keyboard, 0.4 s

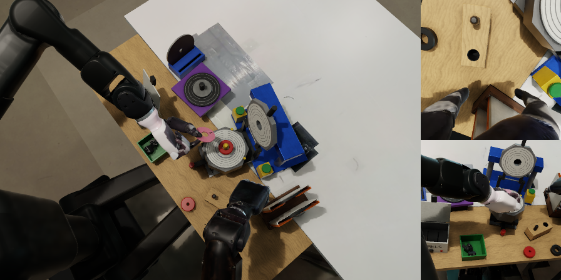R 82 790 60, 0 100 0, 40 0 92, 51, tips -19 74 183, -19 140 191, -27 87 128, -44 92 126, -64 97 121. L -34 740 218, 96 23 13, -7 71 -70, 3, tips -2 111 161, -3 143 166, 13 111 115, 30 104 112, 46 110 111. Camera 917, -1 96 27, 100 1 0

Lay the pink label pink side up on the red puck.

R> z6 L> d29 f20 s8 i8 e8 l1 x3
